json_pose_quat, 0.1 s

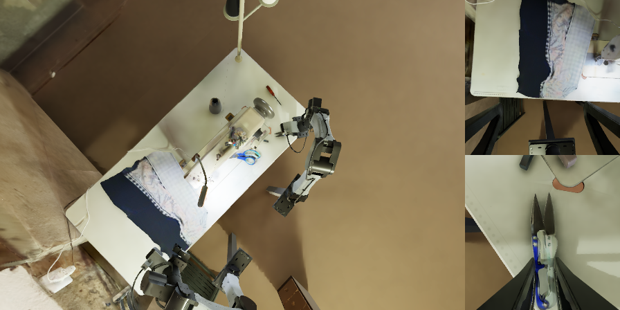R 200 -474 20, 23 32 -92, 78 -62 -2, 24. L 279 268 313, 45 -3 -89, -2 -100 2, 98. Camera 274 -101 1324, 6 -8 -100, -77 -63 0
{"right": {"position": [0.200, -0.474, 0.020], "rotation": [0.098, -0.883, -0.424, -0.177], "gripper": 0.024}, "left": {"position": [0.279, 0.268, 0.313], "rotation": [0.013, 0.972, -0.008, 0.234], "gripper": 0.098}}

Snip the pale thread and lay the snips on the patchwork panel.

{"right": {"position": [0.195, -0.486, 0.065], "rotation": [0.086, -0.883, -0.427, -0.177]}}
